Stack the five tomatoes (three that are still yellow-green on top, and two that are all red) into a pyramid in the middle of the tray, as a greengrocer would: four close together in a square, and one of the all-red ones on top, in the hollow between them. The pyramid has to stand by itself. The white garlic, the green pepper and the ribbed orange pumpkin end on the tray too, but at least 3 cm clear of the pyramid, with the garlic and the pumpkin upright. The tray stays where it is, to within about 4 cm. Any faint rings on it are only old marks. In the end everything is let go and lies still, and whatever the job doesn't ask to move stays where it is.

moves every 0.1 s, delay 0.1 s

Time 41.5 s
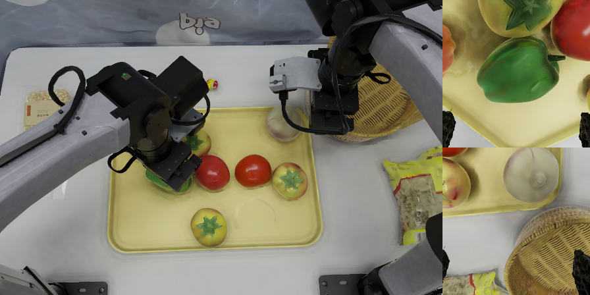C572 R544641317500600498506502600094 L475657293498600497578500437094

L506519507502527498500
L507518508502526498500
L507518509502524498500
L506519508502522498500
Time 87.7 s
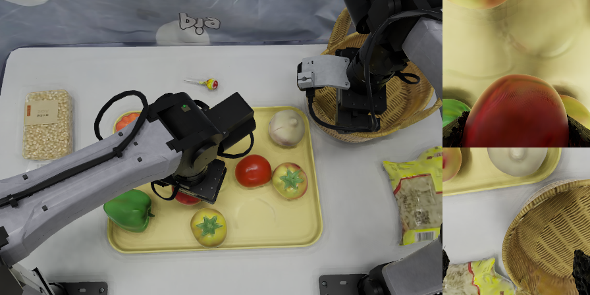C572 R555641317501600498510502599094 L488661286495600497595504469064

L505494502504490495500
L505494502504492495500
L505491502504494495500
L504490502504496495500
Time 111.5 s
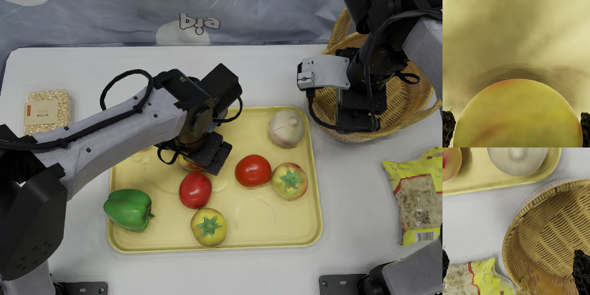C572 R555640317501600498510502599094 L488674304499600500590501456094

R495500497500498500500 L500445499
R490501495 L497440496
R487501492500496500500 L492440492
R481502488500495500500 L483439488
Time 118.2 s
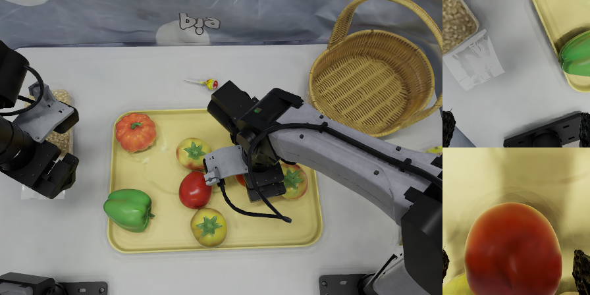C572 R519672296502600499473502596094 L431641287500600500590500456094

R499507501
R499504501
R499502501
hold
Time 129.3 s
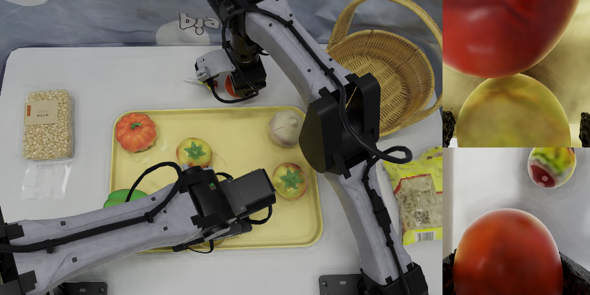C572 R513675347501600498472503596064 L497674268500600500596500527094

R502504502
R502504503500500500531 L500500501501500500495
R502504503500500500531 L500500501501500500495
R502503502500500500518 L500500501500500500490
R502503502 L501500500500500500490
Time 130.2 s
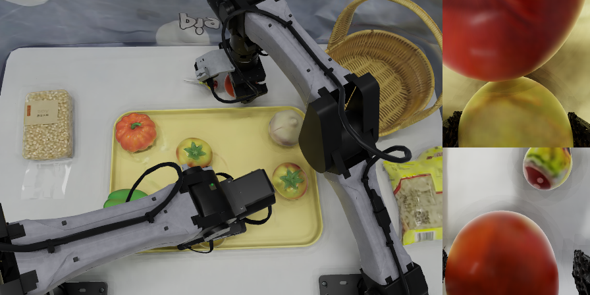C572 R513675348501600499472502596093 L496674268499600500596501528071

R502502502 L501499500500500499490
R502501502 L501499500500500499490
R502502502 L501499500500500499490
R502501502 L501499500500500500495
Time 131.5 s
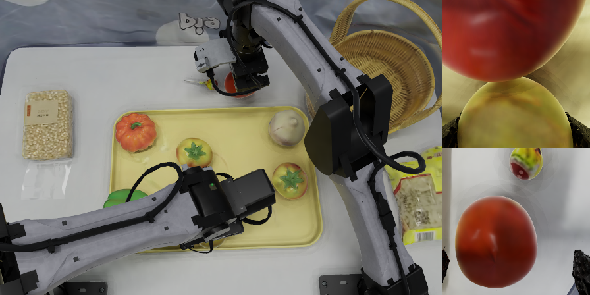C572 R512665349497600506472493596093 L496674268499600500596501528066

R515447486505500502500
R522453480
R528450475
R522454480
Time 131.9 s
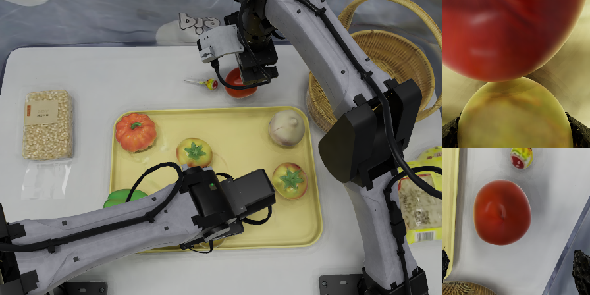C572 R515654348494599511473488596093 L496674268499600500596501528066

R526462474500499500500
R531472468497499498500
R537477462494499497500
R529476473
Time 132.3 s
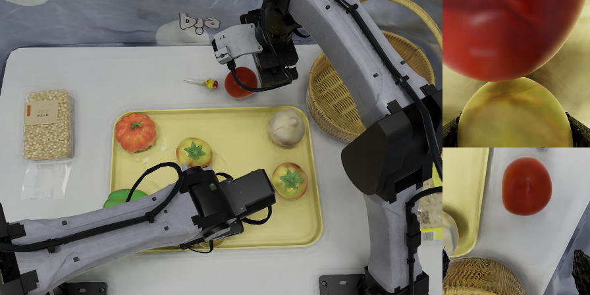C572 R522647341496600508473491596093 L496674268499600500596501528066

R530477471498499498500 L500486500
R532481467496499498500 L500473500
R537484462495499497500 L501460501
R530483470497499499500 L501459501
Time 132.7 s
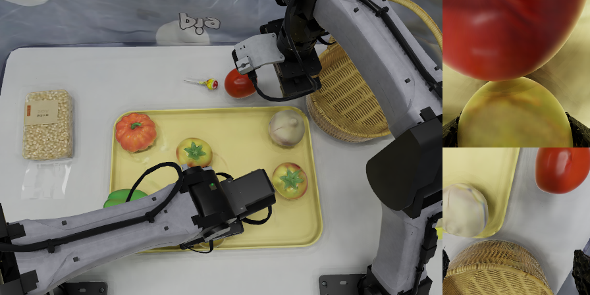C572 R532645334499600503473497596093 L496673269499600500596501528066

R530483469498499499500 L502456502500497499500
R531484467 L498459501499493501500
R536486462498499499500 L498459502499490502500
R528484473 L497465500499491502500
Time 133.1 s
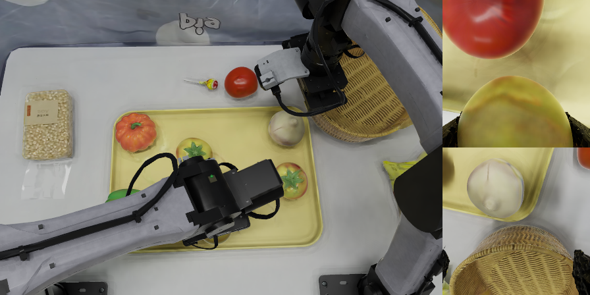C572 R542645325502600497473504596093 L499664270502600502595498530067

R527484476503498501500 L498468503498489503500
R528488472503498501500 L498470507498487503500
R534490466503498501500 L502469511498485503500
R526487476504498502500 L499479510498487504500
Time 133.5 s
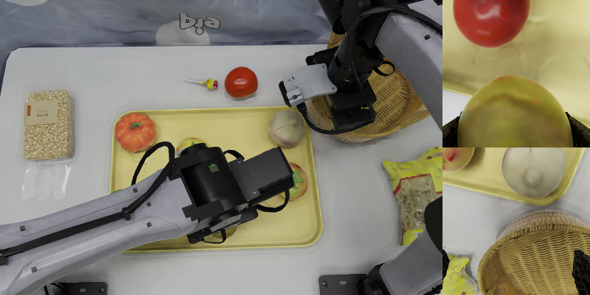C572 R553644316502600494474506596093 L502653273505600503591494541067

R525487477505498502500 L499489512496487505500
R526491476504498501500 L500495514496486506500
R532493468503498501500 L505494519497484505500
R525491475504498501500 L504494515497487504500
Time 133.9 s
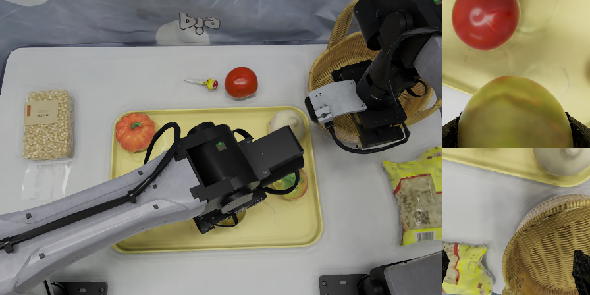C572 R561643310502600495474505596093 L504651277503600503586496551067

R514491485504497501500 L505499516497485504500
R503493493503497501500 L505504518497484504500
R500495495502497501500 L507507519497484504500
R500496495 L503511514497486504500
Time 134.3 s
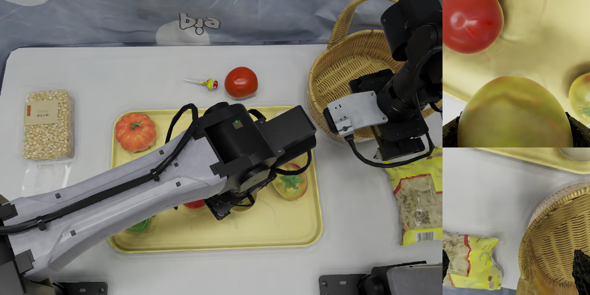C572 R565641306501600497473503596093 L508652283503600503578496562067

R500496495 L500512508497489503500
R500496495 L499511505498491503500
R500496494 L500511505498493502500
R500496494 L500513506498494502500
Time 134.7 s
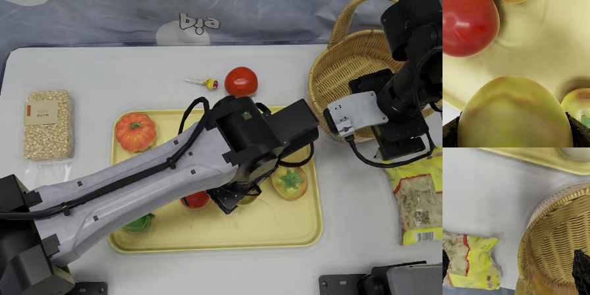C572 R565641306501600497472503596093 L509655285501600502572498569067

R500495495 L500515506498494502500
R500494496 L500515505498494502500
R500494496 L499516505498495502500
R500494496 L499514504498496502500
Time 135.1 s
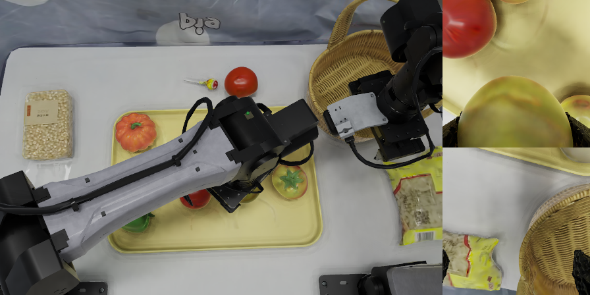C572 R565642306501600496472504596093 L510657286501600502569498573067

R500494496 L499512504498497502500
R500495496 L499509503498497502500
R500498497 L498508502498498502500
L497507502498498502500
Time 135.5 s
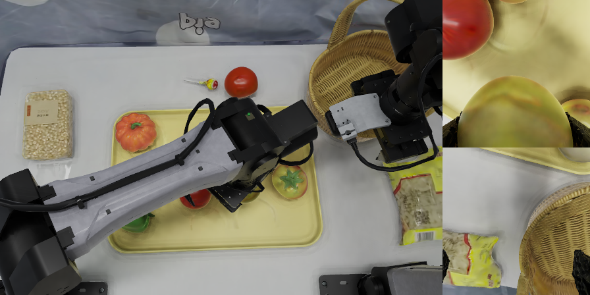C572 R566640305501600499472501596093 L510658286502600502568497574067

L497507502498498503500
L497507502498498503500
L497506502498498502500
L497506502498499502500
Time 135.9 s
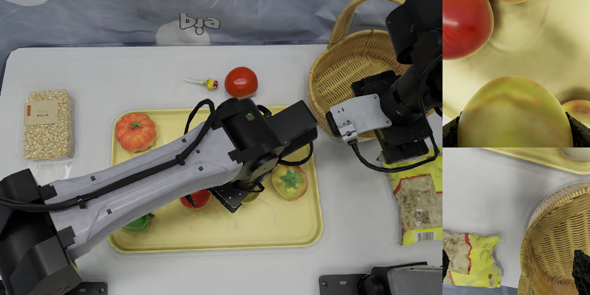C572 R566640305501600499472501596093 L510659286502600502567497574067

L497506502498499502500
L497506502498499503500
L497506502498499503500
L497506502498499503500
L497505502498499503500
L497505502498499502500
L497503502
L498501501
L498501501
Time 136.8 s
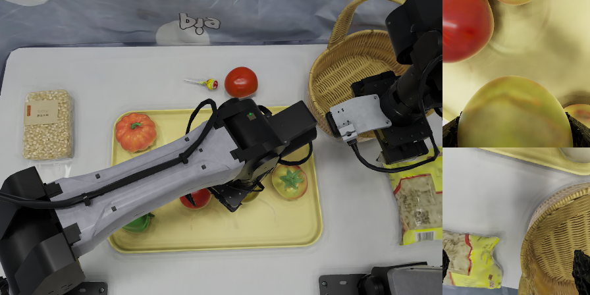C572 R566640305500600499472501596093 L510660287501600502567498574067

L498501501
L498501501
L498501501
L498501501
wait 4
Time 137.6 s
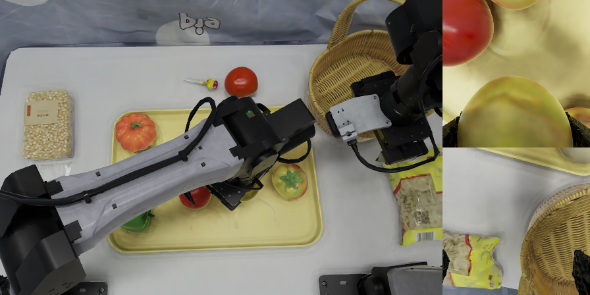C572 R566640305500600499472501596093 L509661287500600501566499575067

L500498498
L500498498
L500498499
L497507499
L495514499
L494520499
L496516500
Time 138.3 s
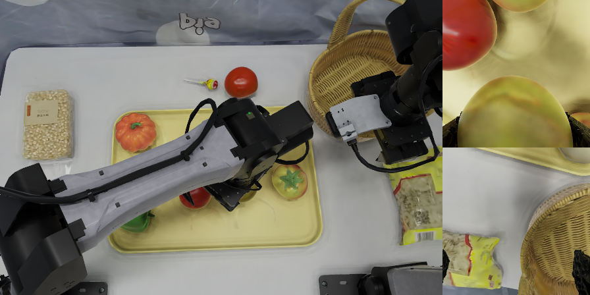C572 R566640305500600499472501596093 L507664287497600499566502575067

L502512502
L505510503502501497500
L504511502
L503512501
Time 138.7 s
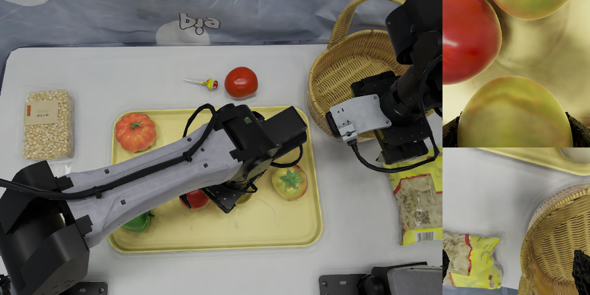C572 R566640305500600499472501596093 L507667287498600500566501575067

L502513501
L502514500
L502514500
L502512500
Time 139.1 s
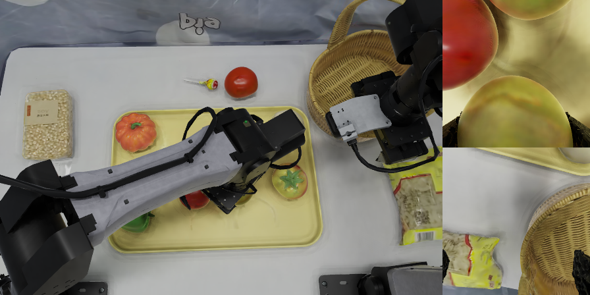C572 R566640305500600499472501596093 L507669287499600500566501575067

L502509501
L502506501
L502505500
L501505500
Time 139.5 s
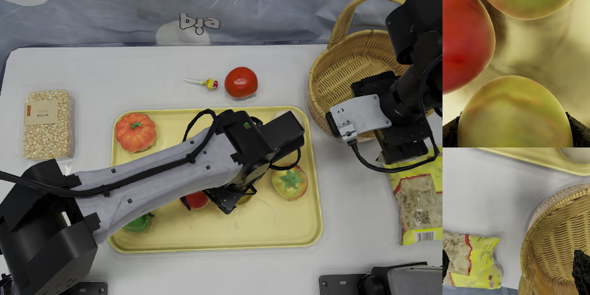C572 R566640305500600499472501596093 L508670287499600500566500575067

L501505500
L501505500
L501505500
L501505500
L500505500
L500503499
hold
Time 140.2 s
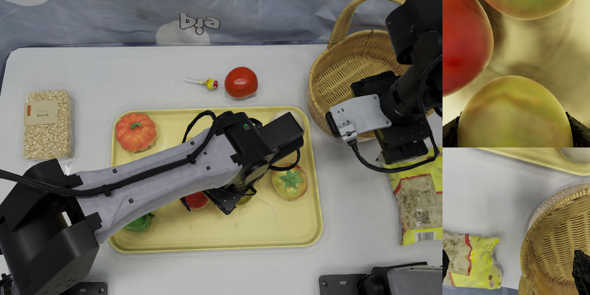C572 R566640305500600499472501596093 L508672287499600500566500575067

hold
hold
L499503500
L498506500
L498507500
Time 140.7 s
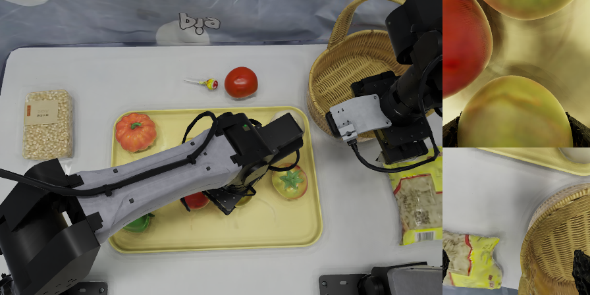C572 R566640305500600499472501596093 L508672287499600501566500575067

L498506501
L500504502
L500503502
L501501502
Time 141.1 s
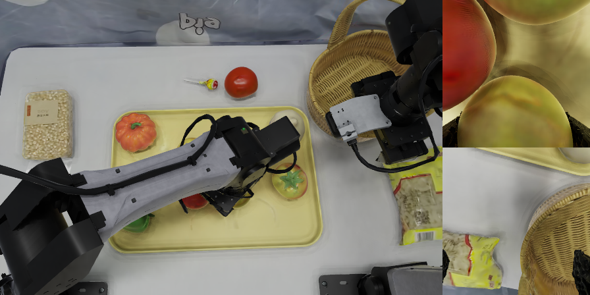C572 R566640305500600499472501596093 L507674287499600500567500575067

hold
L500501501500499500528
L500501501500499500528
L500501501500499500518
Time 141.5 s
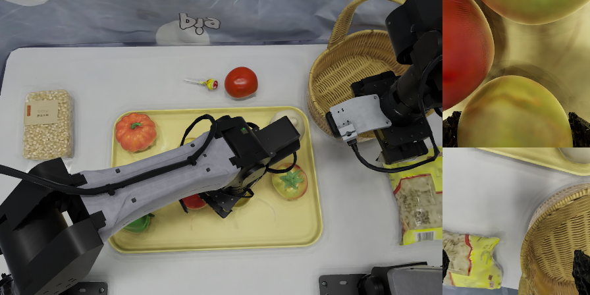C572 R566640305500600499472501596093 L507674287500600500567500575085

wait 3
L500485501
L500470500
L500455500
L499458500
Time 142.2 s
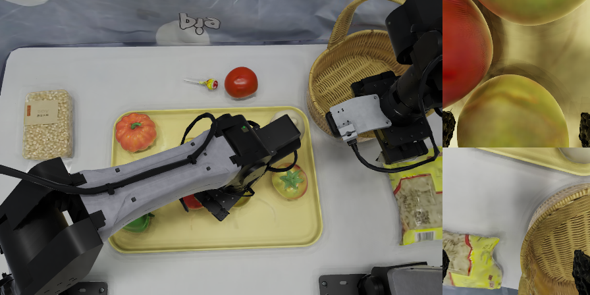C572 R566640305500600499472501596093 L508671288500600501567499575094

L494453497
L489449495
L488439496
L490447496
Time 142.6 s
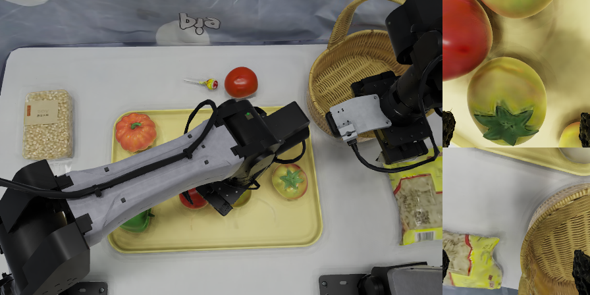C572 R566640305500600499472501596093 L509662289499600501566500575094

R496500499500502500500 L478450495
R492501497500504500500 L468450495
R489501495500506500500 L463444497
R482501492500509500500 L458447500
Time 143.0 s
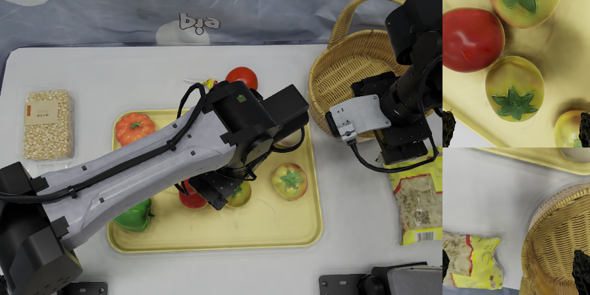C572 R565641304500600498473502596093 L504655289498600499565502576094

R476500490501511500500 L454455500501502498500
R473499489502514500500 L449465499501503499500
R480498492503512500500 L459477494499503501500
R479497493504514500500 L460484494499504501500
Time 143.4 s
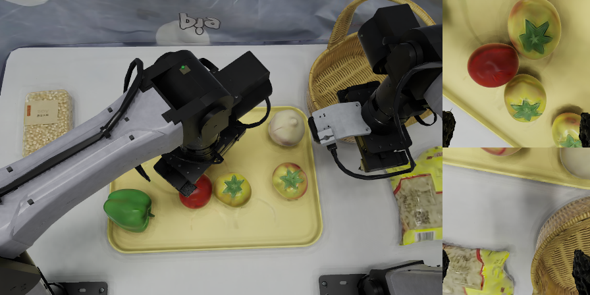C572 R558643300501600495481505598093 L490644293500600501563500577094

R475498492504516500500 L459487495499504500500
R468499489504518500500 L451487497500504500500
R476498493505515501500 L464484499502503498500
R476500495505517501500 L466483499503504497500
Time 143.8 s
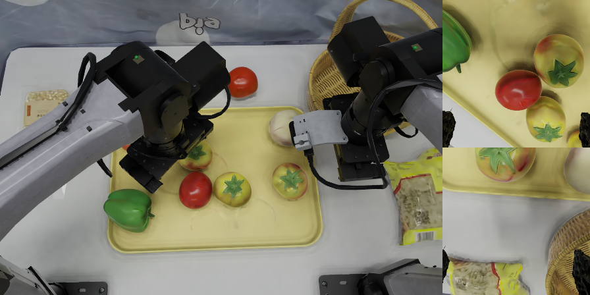C572 R551644296503600494493507600093 L477644293498600498563503578094

R474503495506518501500 L464486499502505498500
R467505493506519501500 L456488501502504498500
R474503497506516502500 L467487502503504498500
R479506501507516502500 L469487501504505498500
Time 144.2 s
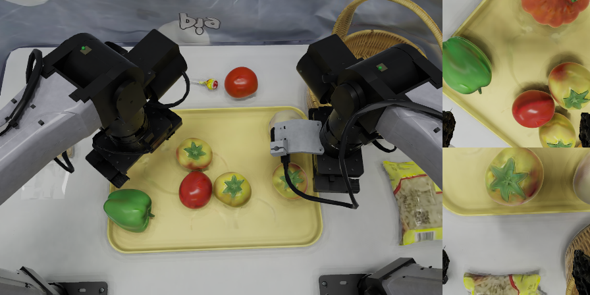C572 R544646292504600493506506600093 L465644295498600497563504578094

R481510502506516502500 L467488501504505498500
R479515500506516502500 L458489502503504498500
R482509503506512503500 L468488502504504498500
R486509506506510503500 L470488502504505498500
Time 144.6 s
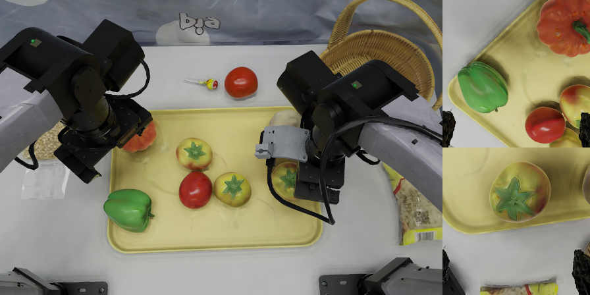C572 R540651289504600493519506598093 L453643296498600497562504578094

R488508508506507503500 L467489501504506498500
R489511507506505503500 L461490502504505498500
R489508507505503503500 L468489502504504498500
R490504508505502503500 L476489501504506498500
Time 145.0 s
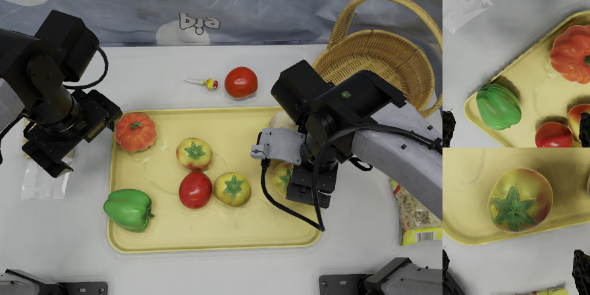C572 R540653289504600494524505597093 L444643298499600496562504578094

R490500508505501503500 L481489500504506499500
R491499507505501503500 L481490500504505499500
R491499506504500503500 L483490499504504499500
R492499505504500502500 L486490498504504499500
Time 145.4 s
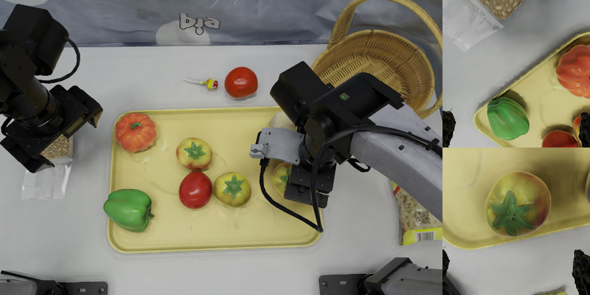C572 R539654290503600495525504597093 L437643299499600496564503577094

R492499505504500502500 L489489497504504499500
R492499505504500502500 L491489497505503499500
R492499505504500502500 L491489497505503499500
R492499505504500502500 L491489498504502499500
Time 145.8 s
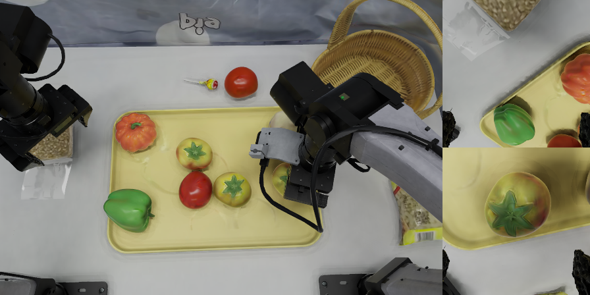C572 R539654290503600495525504597093 L433643299500600496565503576094

R492499505504500502500 L491489499504502499500
R494499505504501502500 L495489499504502500500
R496499504503501502500 L498489498504503500500
R498499503 L500489498504503500500
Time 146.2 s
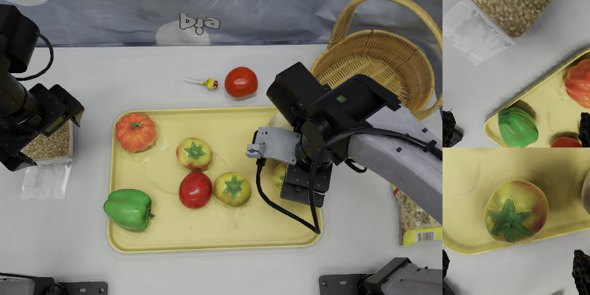C572 R537654291502600497525502597093 L430643299500600496565503576094

R499498502 L500489498504502499500
R499498501 L501489498504502499500
R500498501 L500489498504501499500
R500498501 L500489498504501500500
